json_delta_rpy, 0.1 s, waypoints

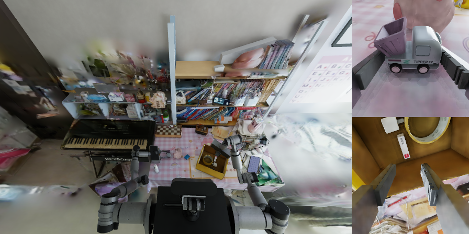R 484 -268 151, 26 -4 -96, 61 78 13, 30. L 534 166 25, 23 -89 -39, -97 -26 0, 58. Camera -112 44 1203, 70 4 -72, 4 -100 -2

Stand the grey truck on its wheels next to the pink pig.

{"right": {"position": {"x": -1.8, "y": 0.1, "z": -3.3}, "rotation": {"roll": 0.1, "pitch": 0.2, "yaw": 0.0}}, "left": {"position": {"x": 0.1, "y": -0.2, "z": 0.3}, "rotation": {"roll": 0.2, "pitch": -0.9, "yaw": -0.2}, "grip": 0.42}}
